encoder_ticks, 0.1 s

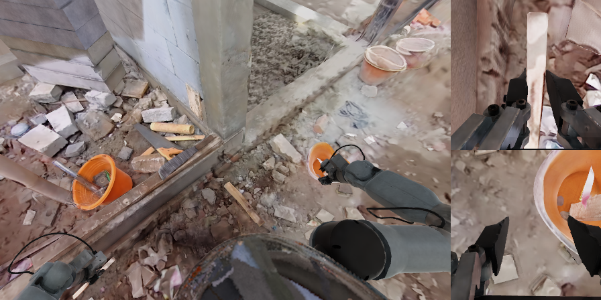R joints -137 41 74 99 47 -31 -8, 123 -673 251, 30 -26 -92, -9 -97 24, 55. L joints -24 -42 99 -73 -35 16 34, 501 351 198, 12 -7 -99, -99 -11 -11, 18. Camera 112 0 1235, 39 -36 -85, -67 -74 0
486,2518,2887,3171,2586,1697,1953,55,1770,1576,3177,1219,1649,2232,2436,18

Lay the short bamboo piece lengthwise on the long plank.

534,2519,2796,3253,2618,1692,2069,55,1681,1627,3190,1127,1680,2261,2484,0
